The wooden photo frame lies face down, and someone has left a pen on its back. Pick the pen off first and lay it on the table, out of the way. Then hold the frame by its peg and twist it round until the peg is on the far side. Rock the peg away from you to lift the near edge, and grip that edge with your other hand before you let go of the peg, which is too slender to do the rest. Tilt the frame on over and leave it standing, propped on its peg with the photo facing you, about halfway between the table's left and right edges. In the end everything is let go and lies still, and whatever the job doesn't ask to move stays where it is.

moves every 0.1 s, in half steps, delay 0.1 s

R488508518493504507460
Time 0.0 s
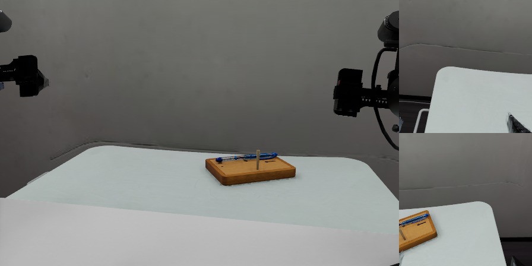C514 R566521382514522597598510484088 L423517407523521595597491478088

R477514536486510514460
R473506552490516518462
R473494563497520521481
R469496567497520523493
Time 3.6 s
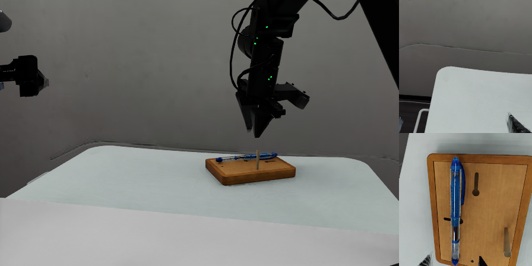C514 R528547441492596525530526408036 L423517407523521595597491478088

R502496498
hold
hold
hold
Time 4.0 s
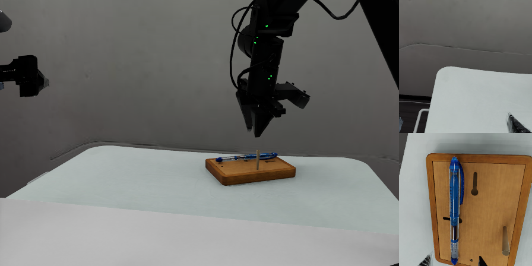C514 R528547441493597525530526408036 L423517407523521595597491478088

hold
R496520511492502497500
R489540520483504494500
R490556516479504493500
R493552507481504495500
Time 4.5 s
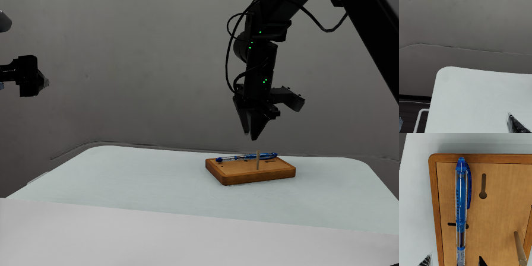C514 R527551444494598519529520406036 L423517407523521595597491478088

R497538507485504496500
R497528507489502496500
R499524504489502496500
R500522500492502497500
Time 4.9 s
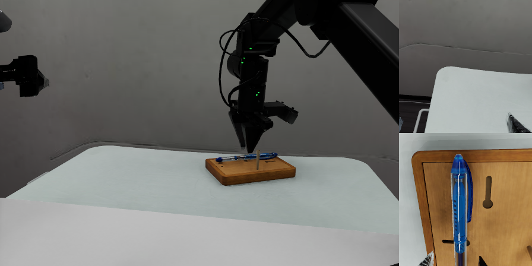C514 R525559446496599511528511405036 L423517407523521595597491478088

R501518496495500497500
R501516496498500498500
R502516498498500498500
R500520498
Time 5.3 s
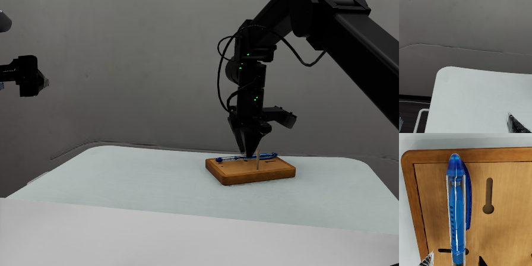C514 R525561446497600508527508404036 L423517407523521595597491478088

R500518500
R500510502
R500504500
R500504500
